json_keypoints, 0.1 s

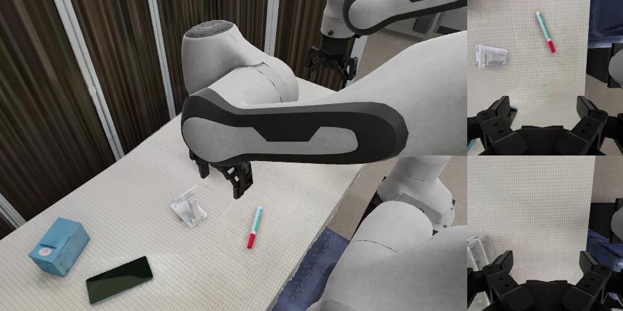R 324 -251 303, -3 1 -100, -100 0 3, 85. L 325 248 307, -3 0 -100, -100 3 3, 85. Camera 45 570 817, 43 -56 -71, -79 -61 0
{"right": {"points": [327.2, -252.6, 423.2, 375.9, -251.5, 301.6, 271.1, -251.1, 304.8]}, "left": {"points": [328.7, 248.2, 426.5, 272.7, 249.5, 308.1, 377.6, 246.5, 305.0]}}

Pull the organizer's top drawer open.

{"left": {"points": [332.7, 238.6, 425.6, 276.8, 237.6, 307.2, 381.7, 238.9, 304.1]}}
